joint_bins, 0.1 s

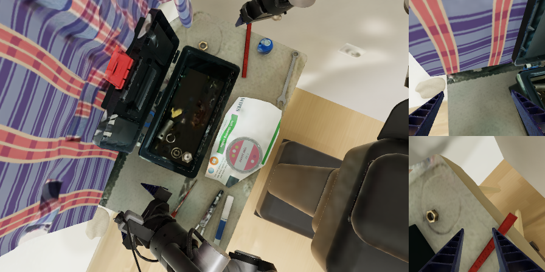R joints -57 -95 66 -89 -108 42 -39, 451 -431 54, 46 11 -88, -62 -67 -41, 43. L joints -43 20 10 -121 21 100 85, 532 205 200, 80 -15 -58, -20 -98 -1, 103. Camera 398 19 984, 3 -6 -100, -93 -38 0

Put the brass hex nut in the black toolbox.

128 127 128 122 136 122 124 110 128 128 128 128 128 128 128 255
